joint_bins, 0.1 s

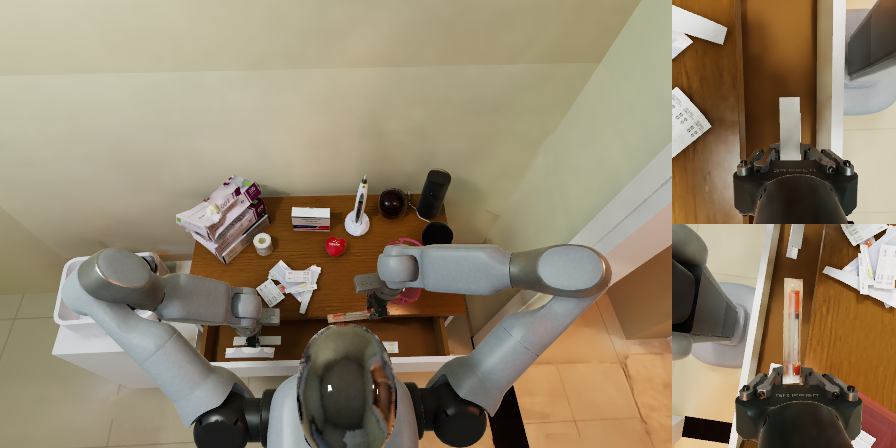R joints -109 -54 73 128 72 -41 -35, 289 -103 101, -3 15 -99, 99 14 0, 25. L joints 116 51 -43 -132 -66 35 12, 266 234 -38, 1 0 -100, -100 3 -1, 27. Camera -100 25 1240, 52 -3 -85, -5 -100 1

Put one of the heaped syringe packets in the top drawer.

118 120 125 132 142 133 152 45 144 135 129 135 125 121 116 57
